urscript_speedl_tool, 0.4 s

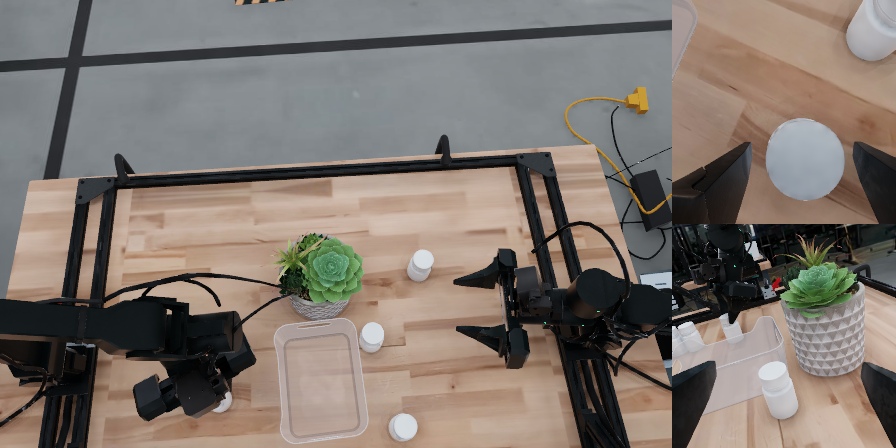R 201 802 214, -99 14 6, 9 24 97, 80. L -206 894 87, 20 91 -37, -88 0 -48, 54. Camera 962, 0 91 41, 100 0 0

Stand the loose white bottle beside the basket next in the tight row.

speedl(in_tool([0.000, 0.000, 0.000, 0.00, 0.00, 0.00]), a=5) # right
rq_move(0) # right
speedl(in_tool([0.001, -0.002, 0.002, -0.01, 0.00, 0.00]), a=5) # left
rq_move(173) # left
